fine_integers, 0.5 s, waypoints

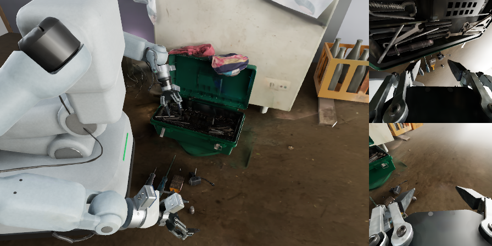R 293 -335 223, 78 20 -60, 25 -97 1, 101. L 258 201 213, 23 -50 -84, 79 -41 46, 69. Camera 232 -705 953, 6 75 -66, 100 -8 0
29254,-33548,22300,-26952,-3569,-13516,10140,25825,20051,21319,22456,12362,-555,6927

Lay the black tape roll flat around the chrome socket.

29254,-33549,22300,-26952,-3569,-13516,10140,25628,29930,21538,26217,11422,5482,7026
